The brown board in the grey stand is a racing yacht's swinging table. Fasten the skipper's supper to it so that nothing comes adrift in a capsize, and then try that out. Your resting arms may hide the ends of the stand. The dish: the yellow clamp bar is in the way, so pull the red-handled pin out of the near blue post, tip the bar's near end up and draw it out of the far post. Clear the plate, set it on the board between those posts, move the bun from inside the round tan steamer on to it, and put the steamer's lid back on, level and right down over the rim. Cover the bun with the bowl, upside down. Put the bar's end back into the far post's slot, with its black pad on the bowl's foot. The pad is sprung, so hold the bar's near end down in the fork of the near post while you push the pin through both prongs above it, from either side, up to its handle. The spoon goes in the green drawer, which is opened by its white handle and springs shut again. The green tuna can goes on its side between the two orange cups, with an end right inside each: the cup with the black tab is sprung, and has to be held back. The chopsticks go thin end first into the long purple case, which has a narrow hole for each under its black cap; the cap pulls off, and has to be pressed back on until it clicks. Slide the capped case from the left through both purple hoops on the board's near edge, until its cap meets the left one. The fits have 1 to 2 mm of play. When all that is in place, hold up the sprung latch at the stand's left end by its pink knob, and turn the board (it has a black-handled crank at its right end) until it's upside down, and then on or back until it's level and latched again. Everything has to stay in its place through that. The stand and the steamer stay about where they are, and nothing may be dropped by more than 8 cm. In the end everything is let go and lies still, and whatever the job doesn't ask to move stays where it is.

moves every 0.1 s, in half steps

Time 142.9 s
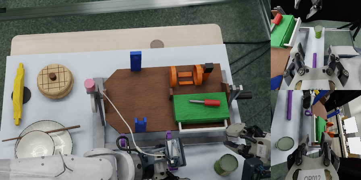C568 R559707305416540537498430571039e649651219 L538718287589543516517502401083e409661264

R517450572458504498500 L576582501502498482500
R510462589458502498500 L574582501502498482500e572594505
R500474606458502500500 L568576498501500484500e567584494
R495482616458500500500 L562566502501498484500
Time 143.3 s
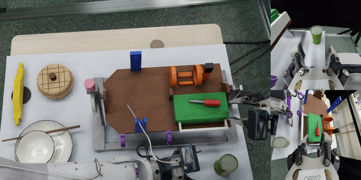C568 R560701322416550522499459591039e648653237 L552733287594531517518501402083e423677266

R493486618458500500500 L544546504501498490500
R493484620458500500500 L528534503501500494500
R496488610462500500500 L514516503
R506494609458500494500e337292676 L504508500
